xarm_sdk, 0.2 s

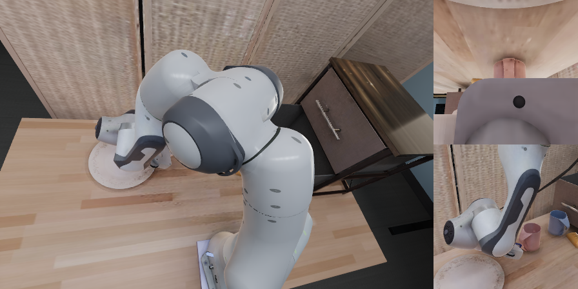R 418 163 89, 10 -83 -55, 99 10 2, 46. Camera -1 251 804, 49 -30 -82, -16 -95 26
arm.set_servo_cartesian([418.1, 162.8, 88.6, 177.4, 56.5, 93.5])
arm.set_gripper_position(486)

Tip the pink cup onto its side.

arm.set_servo_cartesian([422.1, 160.6, 80.1, 178.3, 58.1, 95.8])
arm.set_gripper_position(494)
